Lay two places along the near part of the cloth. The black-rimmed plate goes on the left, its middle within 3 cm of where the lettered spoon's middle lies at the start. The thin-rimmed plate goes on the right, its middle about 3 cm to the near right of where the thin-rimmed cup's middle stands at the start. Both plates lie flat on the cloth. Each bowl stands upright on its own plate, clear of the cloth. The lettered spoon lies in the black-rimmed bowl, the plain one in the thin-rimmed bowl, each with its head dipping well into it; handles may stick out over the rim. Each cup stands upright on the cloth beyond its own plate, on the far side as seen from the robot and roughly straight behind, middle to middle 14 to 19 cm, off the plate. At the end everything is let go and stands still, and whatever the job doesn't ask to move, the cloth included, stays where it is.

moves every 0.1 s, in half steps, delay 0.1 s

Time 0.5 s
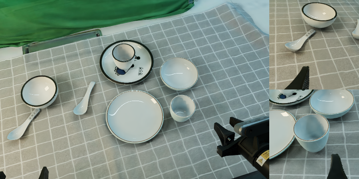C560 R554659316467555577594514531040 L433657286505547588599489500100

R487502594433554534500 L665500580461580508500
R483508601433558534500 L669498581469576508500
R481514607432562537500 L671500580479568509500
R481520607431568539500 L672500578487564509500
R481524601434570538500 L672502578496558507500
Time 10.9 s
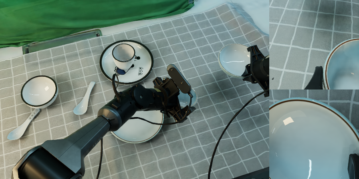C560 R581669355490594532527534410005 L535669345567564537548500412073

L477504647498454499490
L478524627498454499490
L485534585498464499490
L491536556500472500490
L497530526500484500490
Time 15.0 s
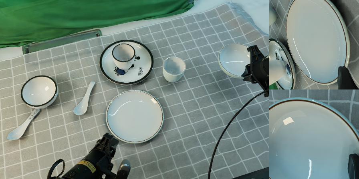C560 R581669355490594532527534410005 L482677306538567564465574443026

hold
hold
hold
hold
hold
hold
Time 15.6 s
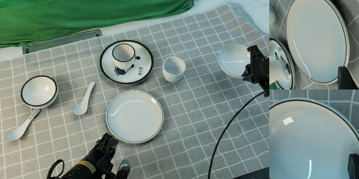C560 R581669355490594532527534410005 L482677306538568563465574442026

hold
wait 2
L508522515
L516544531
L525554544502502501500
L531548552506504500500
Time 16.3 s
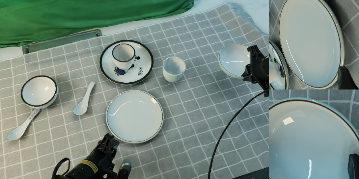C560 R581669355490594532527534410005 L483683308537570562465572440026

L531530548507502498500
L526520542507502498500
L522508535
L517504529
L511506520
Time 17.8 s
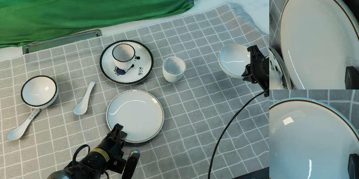C560 R581669355490594532527534410005 L488687317539566565467575443010

L497500489499502502492
L497502489499502502492
L495502488
L494502490
L494502490
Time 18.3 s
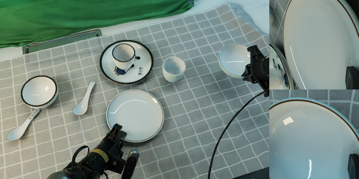C560 R581669355490594532527534410005 L488687317539564566468577444009

L494504490
L496504493
L497504495
L499504496
L499506496
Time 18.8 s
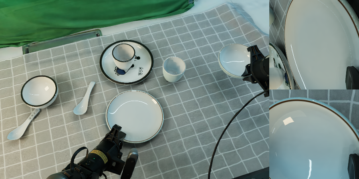C560 R581669355490594532527534410005 L488687316539564566468577445009

L499506496
L499504496
L499504496
L499504496
L499504498
L501504498
L501504498
L501488498505500497493
L501472498512500493493
L501442498522500487493
L503412505529500483493
L522374512525506484493
L542344520521512485494
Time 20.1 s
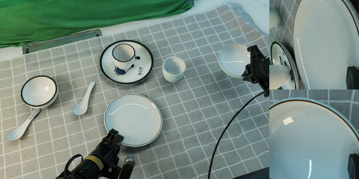C560 R581669355490594532527534410005 L486682312541561568467579449007

L588346526519520484494
L625362530519526484494
L650408528518528486494
L658442528516528488494
L646490527514522487494
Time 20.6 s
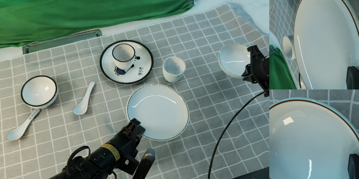C560 R581669355490594532527534410005 L507667313555558560461581457007

L632516526512518487494
L595528526513508483494
L565526528515502481494
L543512532513498481494
L535500532513498483494
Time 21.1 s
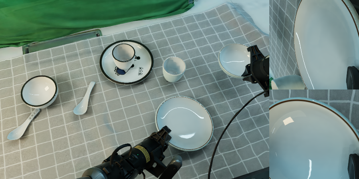C560 R581669355490594532527534410005 L521682312558562553454579459007

L529490531508496486494
L524494525504498493494
L519498522499498498494
L516502519496498501494
L510502515
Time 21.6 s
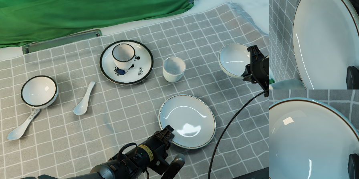C560 R581669355490594532527534410005 L524685315559560554455580460007

L507502512
L505504512
L505504512
L506502510
L504504509
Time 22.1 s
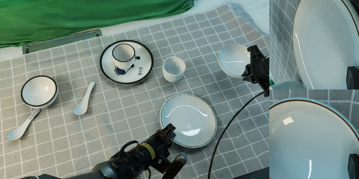C560 R581669355490594532527534410005 L525684315558561554455579459007

L502504509
L500502506
hold
hold
hold
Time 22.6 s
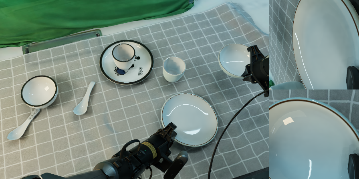C560 R581669355490594532527534410005 L526685316558561554456580459007

L498510499497500503494
L498518499494500509494
L498520499491500510514
L497522497491500512505
R489502487500490500496 L497516497492500508506
R478502475500482500496 L501498502
R450508447500464500496 L490490491500500500508
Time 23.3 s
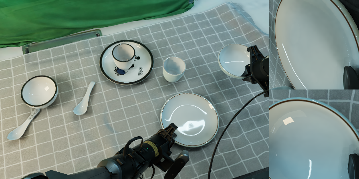C560 R581669354490594532528533410005 L525688316555567550451574454015

R427508426500452500496 L478486482500500500507
R407512408500438500496 L453468475486488498500
R397516397500432500496 L434450476472478497500
R396522393500428500496 L413438507457452490500
R398528394498426499496 L400432539450430484500
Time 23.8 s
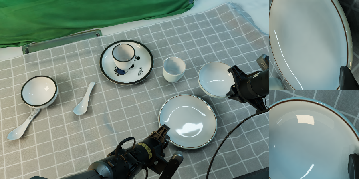C560 R566671339479594527557534425005 L517687312549574546454567442022

R416534411498434499496 L395430567452416479500
R433536426500444500496 L393426581454408477500
R459538454500464500496 L391428587461406475500
R476538475502478501496 L391432588463404475500
R488532491502488501496 L391436588468402475512
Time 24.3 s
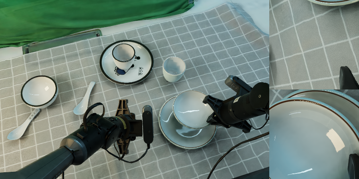C560 R552678324471594516581533451005 L493680324528588539506538408022

R493532494500494500496 L392440591469402475512
R496522493 L393452589472400474506
R498514493 L395458588474400474500
R498508493 L403466583478400475500
R498508491 L411470582479402478500
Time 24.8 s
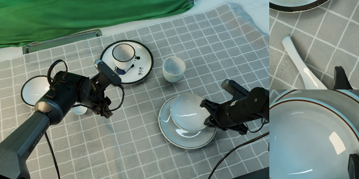C560 R551682324470594517581534453005 L470674342514594530571512430034

R498508491 L439482564483420485500
R498508491 L460492549488436491500
R498506493 L481490530497464495500
R497504495 L497482520505484497500
L502474517509496498500
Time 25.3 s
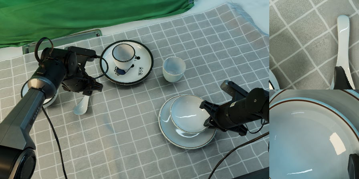C560 R551683323470594515582534454005 L458677350507598519596499472034

L504470518511500499500
L504470518513500499500
L504472518513500499500
L502474515511500499500
L505476514511500497500
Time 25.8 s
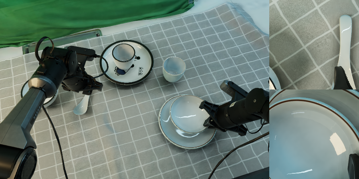C560 R551683323470594516582534454005 L458676351506598520596499473034

L503480511509502498500
L502486507
L502496501
hold
hold
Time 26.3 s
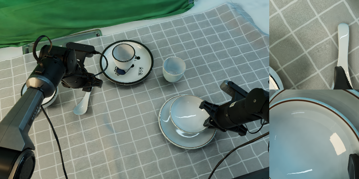C560 R551683323470594516582534454005 L458673352507597524596500473034

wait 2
R505486497500500500522 L504528509
R510472494500500500522 L505554518
R528448510512498493516 L506574522
R545426531526496488500 L507586521
R574420572540498476500 L506576514
